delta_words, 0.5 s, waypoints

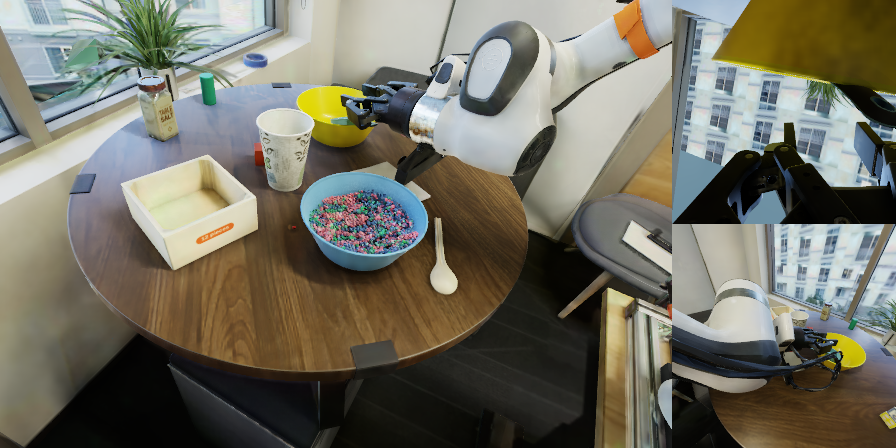R 65 284 665, -60 19 78, -76 19 -62, 48. Camera 392, 6 67 74, 100 -10 0

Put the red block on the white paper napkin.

R right 3 up 3 near 1 tipaway 0 open 3
